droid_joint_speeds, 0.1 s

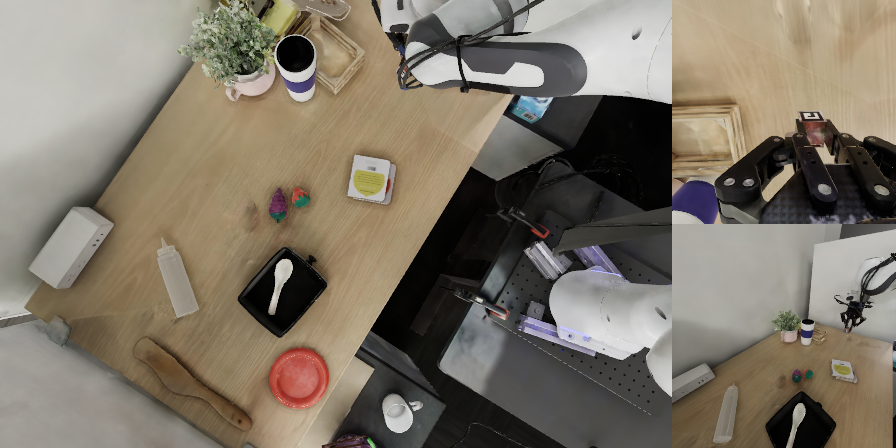R joints -22 32 0 -103 1 136 -101, 610 -245 131, 1 0 -100, -97 23 -1, 25. Camera 537 194 902, 4 -7 -100, -86 -51 0

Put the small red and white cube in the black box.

[0.22, -0.10, 0.00, -0.17, -0.03, 0.08, 0.57, 1.00]
